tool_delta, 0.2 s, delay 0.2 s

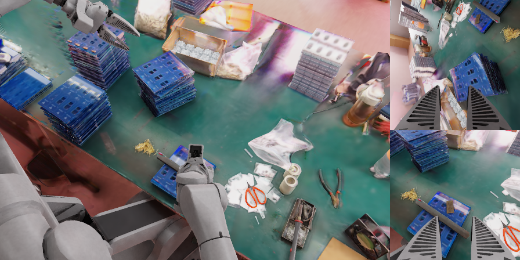R 5 924 510, 5 79 61, 100 0 -8, 69. L -229 740 923, 74 67 2, -66 73 -19, 58. Camera 1089, 0 81 58, 100 0 0

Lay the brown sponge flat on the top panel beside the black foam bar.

done
